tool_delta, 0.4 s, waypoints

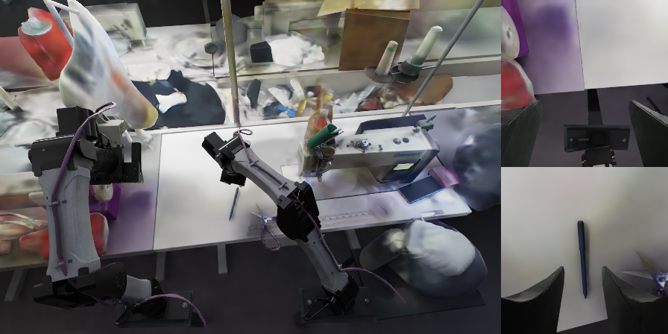R -58 806 474, 10 92 38, 97 -1 -25, 38. L -347 595 362, -1 88 48, 100 -1 4, 87. Camera 901, 0 83 56, 100 1 0

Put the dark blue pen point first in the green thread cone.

R488499518499493499501 L500500500
